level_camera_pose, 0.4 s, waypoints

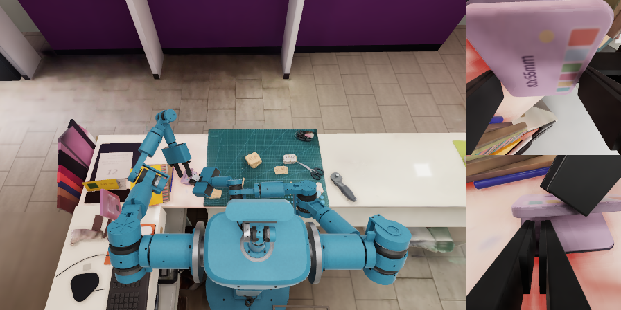R -236 1260 564, -74 61 28, 35 0 94, 4. L -269 1244 597, 31 67 -67, 79 -58 -22, 57. Camera 1284, -2 87 49, 100 3 0
R441815391426561528535500594004 L433811399531567433579442478057

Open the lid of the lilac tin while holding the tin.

R441816391426562528535500594004 L433811399531567433579442479072
